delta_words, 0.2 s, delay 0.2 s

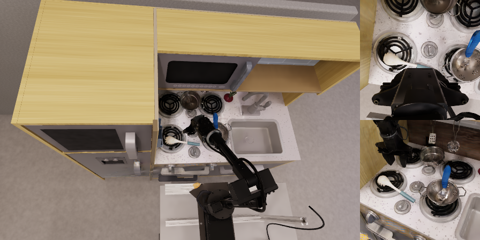R 161 794 278, -1 99 17, 97 -3 23, 33. Camera 1005, 12 92 37, 99 -13 0

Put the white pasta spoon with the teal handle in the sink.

R right 3 down 20 near 2 tipaway 2 ccw 16 tipleft 2 close 1
